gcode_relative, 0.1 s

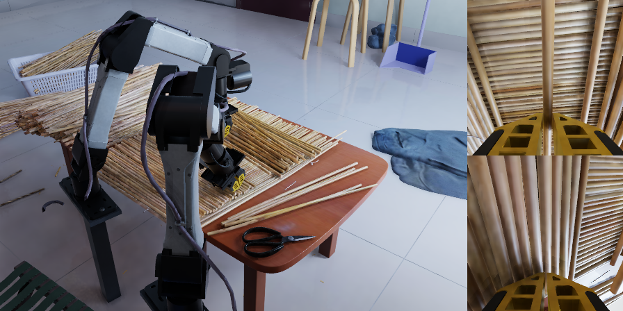R 303 7 28, 51 3 -86, 86 9 51, 0. L 381 192 53, 2 1 -100, 100 3 2, 6. Camera -242 -688 671, 52 67 -53, 79 -61 0

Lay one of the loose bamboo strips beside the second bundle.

T2 G91 G1 X-6.0 Y1.2 Z-3.5 A0.1 B1.2 C0.1 S1.5
